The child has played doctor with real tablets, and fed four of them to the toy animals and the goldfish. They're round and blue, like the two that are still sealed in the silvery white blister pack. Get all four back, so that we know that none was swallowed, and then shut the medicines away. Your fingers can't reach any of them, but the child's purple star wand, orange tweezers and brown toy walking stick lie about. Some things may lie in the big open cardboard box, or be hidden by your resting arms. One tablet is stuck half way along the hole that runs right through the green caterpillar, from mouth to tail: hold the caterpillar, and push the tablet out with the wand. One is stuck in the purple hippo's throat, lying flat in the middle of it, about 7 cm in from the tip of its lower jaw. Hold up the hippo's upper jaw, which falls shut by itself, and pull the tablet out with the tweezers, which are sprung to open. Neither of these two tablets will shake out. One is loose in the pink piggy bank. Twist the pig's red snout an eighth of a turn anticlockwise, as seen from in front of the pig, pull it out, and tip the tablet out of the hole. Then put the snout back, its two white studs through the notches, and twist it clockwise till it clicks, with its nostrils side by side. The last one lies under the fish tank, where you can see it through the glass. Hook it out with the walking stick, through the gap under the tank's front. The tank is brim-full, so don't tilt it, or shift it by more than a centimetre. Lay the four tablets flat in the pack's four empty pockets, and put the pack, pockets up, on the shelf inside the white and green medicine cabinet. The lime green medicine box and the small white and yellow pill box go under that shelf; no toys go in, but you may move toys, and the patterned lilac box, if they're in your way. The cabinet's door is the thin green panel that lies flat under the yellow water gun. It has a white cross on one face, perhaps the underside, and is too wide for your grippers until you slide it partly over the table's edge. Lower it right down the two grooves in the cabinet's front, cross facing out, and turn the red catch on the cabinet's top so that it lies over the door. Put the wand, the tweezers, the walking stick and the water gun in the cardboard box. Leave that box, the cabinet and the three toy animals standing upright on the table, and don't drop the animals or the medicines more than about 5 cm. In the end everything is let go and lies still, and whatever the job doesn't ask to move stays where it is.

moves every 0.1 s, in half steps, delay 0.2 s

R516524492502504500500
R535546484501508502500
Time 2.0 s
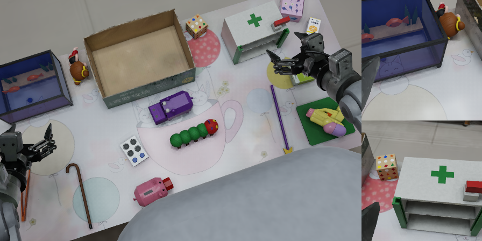C575 R561745368457557570584496554089e628676234 L405748314499559581600498502089e439688171

R548570473498512501500
R532552479498508501500
R530550481500508502500
R537554483501508502500
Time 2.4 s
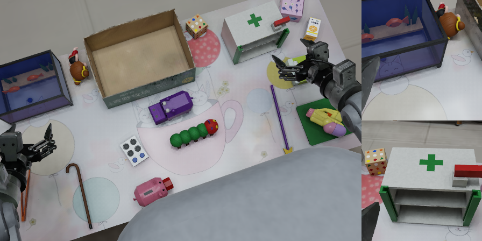C575 R568753366461555573587496549089e626677231 L405748314499559581600498502089e439688171

R546570472498510501500
R532550479498508500500
R530548481500508502495
R536554480501508502495
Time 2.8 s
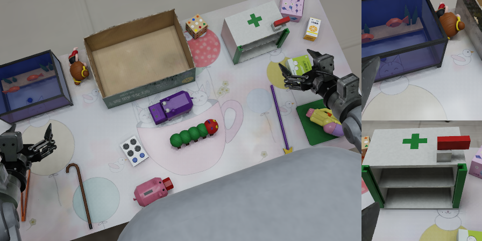C575 R575762363464554576590497544089e623678228 L405748314499559581600498502089e439688171

R546570474498510501500
R529548483498506501500
R529544484500508502500
R535550484501510502500
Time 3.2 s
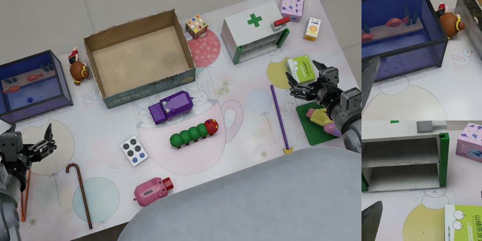C575 R582772359468553578592498540084e620680226 L405748314499559581600498502089e439688171

R539562477500510502500
R527548482500506502500
R524538487500506502500
R521534491
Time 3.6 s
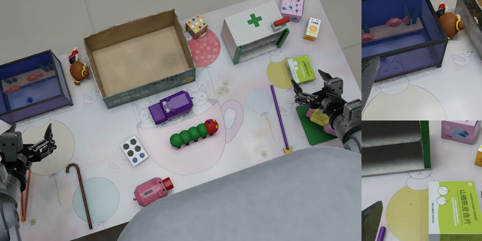C575 R589780356471552581594499534084e617683226 L405748314499559581600498502089e439688171

R519532488500506502500
R516526492
R512522493500504502500
R510518494
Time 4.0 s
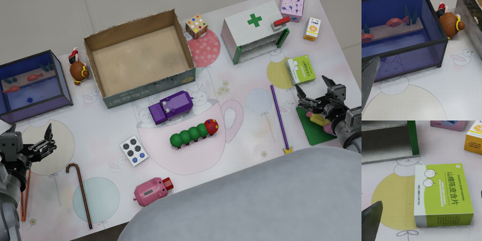C575 R593786355473551582595499531084e615685226 L405748314499559581600498502089e439688171

R508516494502502500500
R507516496
R506516493500502500500
R505514495500504502500
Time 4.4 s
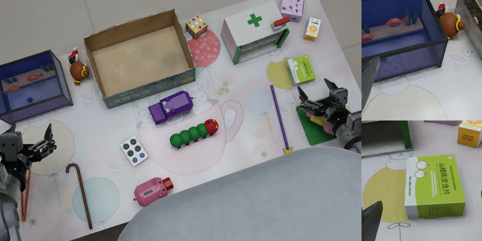C575 R595789354474550583595499530084e614686227 L405748314499559581600498502089e439688171

R503510497
R500506498
hold
hold
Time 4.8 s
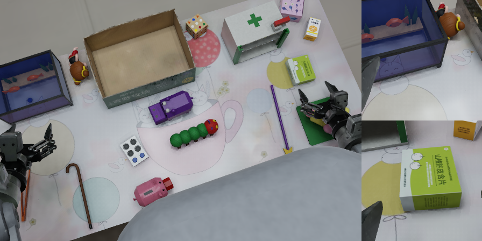C575 R596790353475550583596500528084e613687228 L405748314499559581600498502089e439688171

hold
R494520515
R491538529
R487548536498502500500
R489550536
R492530523
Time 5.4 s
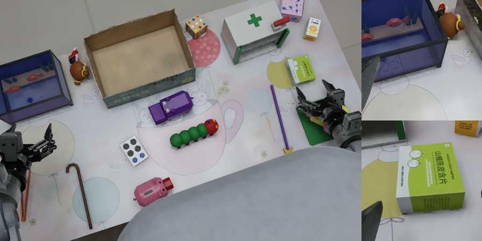C575 R595795357476550583596500528084e611690232 L405748314499559581600498502089e439688171

R497518512
R499514506
R497510503500500498460
R495504503500500498460
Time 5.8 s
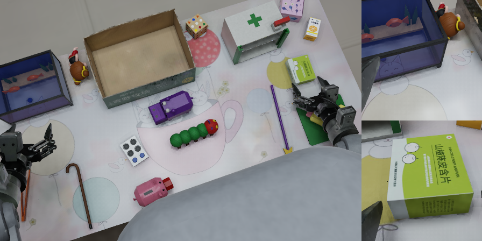C575 R594800361477551583596500527084e607694238 L405748314499559581600498502089e439688171

R498502500500500500460
R498502500500500500460
R498502500500500500460
R500502500500500500460
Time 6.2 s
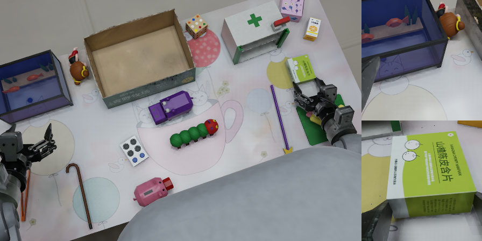C575 R594801361477550583596500527067e606694238 L405748314499559581600498502089e439688171

R500482498
R500462498
R502446500
R505442503
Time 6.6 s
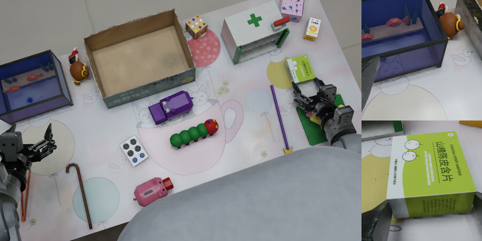C575 R593799361477551583596500527067e607693237 L405748314499559581600498502089e439688171

R503462503
R504482501
R504496499
R504498499
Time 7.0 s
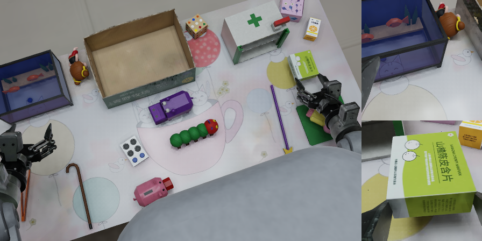C575 R593792361476550583596500527067e611690233 L405748314499559581600498502089e439688171

R504498501
R504498501
R504498501
R504498501
R504498501
R504498501
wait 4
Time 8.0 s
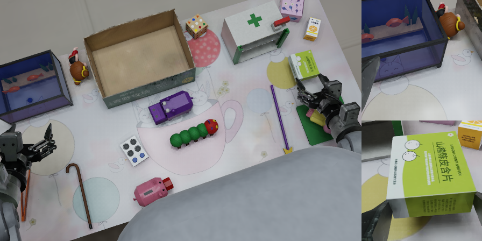C575 R593792361477550583596500527067e611690233 L405748314499559581600498502089e439688171

hold
R470506503500496500490
R441514504500492500490
R422518505500490502490
R444516502500494502490
R456512501500494500490
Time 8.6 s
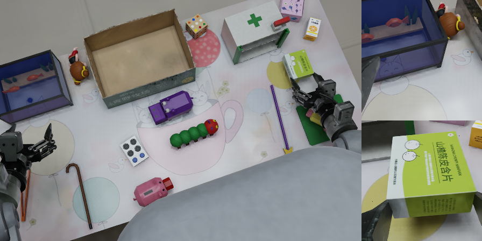C575 R585793362473550582595500531067e609692234 L405748314499559581600498502089e439688171

R459512500
R458512502500494502490
R463510501
R473508501
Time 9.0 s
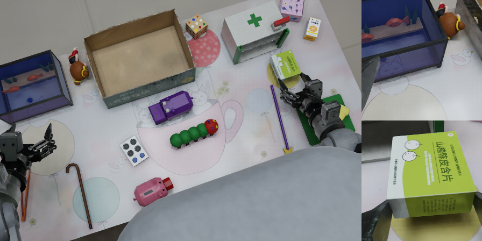C575 R578795362471550581594500534067e607693235 L405748314499559581600498502089e439688171

R475508500500496500490
R475508500
R479506501
R477506500
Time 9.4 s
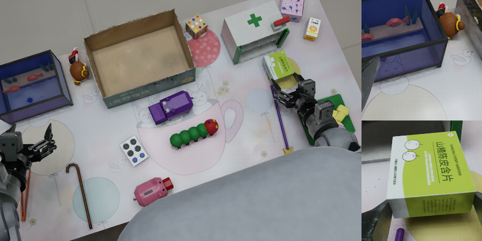C575 R575796363469550581593500536067e605694236 L405748314499559581600498502089e439688171

R478508499500496500490
R484506498
R490504500
R494502500
